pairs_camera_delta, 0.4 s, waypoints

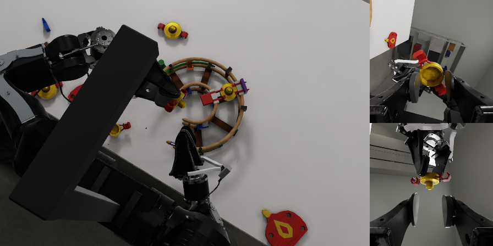R 0 20 950, -8 -99 -15, -18 16 -97, 38. L -27 -54 945, 80 59 -6, 22 -38 -90, 42. Camera 1193, 0 -21 -98

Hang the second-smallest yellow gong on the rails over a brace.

R: position x=-1 y=-55 z=-8 rotation rx=+0.5 ry=+0.3 rz=+0.4 grip=+1 | L: grip=-42
